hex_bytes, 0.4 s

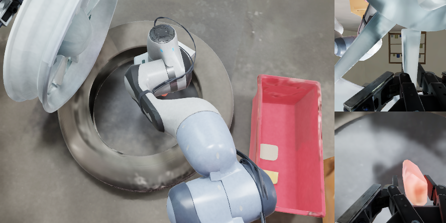R -13 1118 486, 0 100 -1, 82 -1 -57, 44. L -234 679 493, 90 19 -39, 40 0 92, 17. Camera 1163, 0 94 33, 100 0 0

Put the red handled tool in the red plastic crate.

7FD8047F37FF7FF818FFD800800800800800800FF0
